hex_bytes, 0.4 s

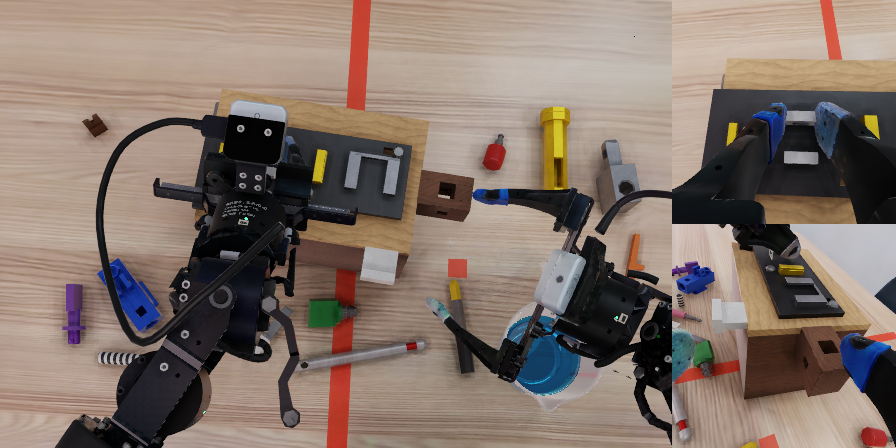R 102 673 146, -88 14 45, 42 -15 89, 95. L -56 675 242, 10 58 81, 99 2 -15, 20. Camera 819, 0 97 24, 100 0 0

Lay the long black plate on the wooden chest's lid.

8008008008008008000128138398337B8810838FFF
